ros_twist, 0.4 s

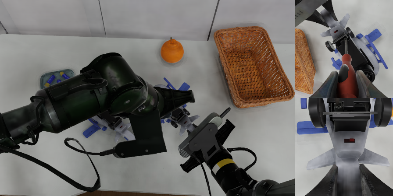R 280 -104 118, 78 38 -50, 61 -64 46, 16. L 258 -13 266, 31 -31 -90, -10 93 -36, 18. Camera 16 0 761, 48 4 -88, 7 -100 0

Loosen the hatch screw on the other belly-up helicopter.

right_twist: {linear: {x: 0.000, y: 0.000, z: 0.000}, angular: {x: 0.00, y: 0.00, z: 0.00}}
right_gripper: {position: 0.000}
left_twist: {linear: {x: 0.005, y: -0.006, z: -0.011}, angular: {x: -0.01, y: 0.00, z: 0.00}}
left_gripper: {position: 0.000}
